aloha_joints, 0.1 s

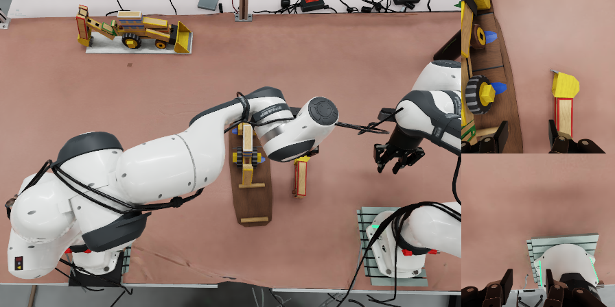R joints 4 -33 8 -163 12 101 11, 179 -448 197, -48 3 -88, -11 -99 2, 44. L joints -85 37 19 -83 -10 118 -60, 238 -148 173, 5 2 -100, -11 -99 -2, 53. Camera -49 27 1057, 31 3 -95, 0 -100 -3
[-1.490, 0.649, 0.331, -1.449, -0.170, 2.059, -1.046, 0.60, 0.076, -0.584, 0.143, -2.843, 0.203, 1.765, 0.194, 0.49]

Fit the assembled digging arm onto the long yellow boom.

[-1.456, 0.804, 0.295, -1.260, -0.222, 2.023, -1.059, 0.60, 0.076, -0.660, 0.121, -2.881, 0.193, 1.743, 0.166, 0.48]
